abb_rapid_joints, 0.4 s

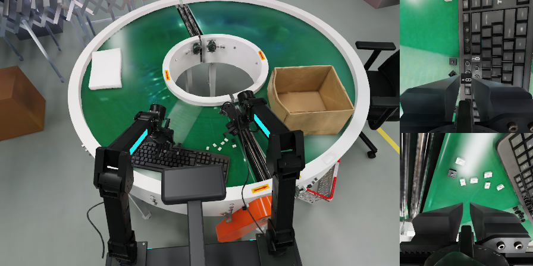R joints 8 118 94 -48 -16 -28, 455 -155 93, 24 32 -92, -61 79 11, 10. L joints -14 117 89 -49 11 -88, 417 109 80, 18 -24 -95, -93 27 -25, 15. Camera -143 -8 961, 57 -1 -82, -6 -100 -3
T_ROB_R: MoveAbsJ [7.6,118.5,94.0,-47.8,-16.3,-28.0], vmax, fine, tool0;
T_ROB_R: g_MoveTo 10.3;
T_ROB_L: MoveAbsJ [-14.4,116.7,89.0,-48.6,11.5,-88.4], vmax, fine, tool0;
T_ROB_L: g_MoveTo 14.9;

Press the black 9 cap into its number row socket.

T_ROB_R: MoveAbsJ [11.2,138.1,118.7,-69.4,0.5,-6.3], vmax, fine, tool0;
T_ROB_R: g_MoveTo 9.4;
T_ROB_L: MoveAbsJ [-17.4,127.5,99.7,-60.1,0.4,-93.3], vmax, fine, tool0;
T_ROB_L: g_MoveTo 0.0;
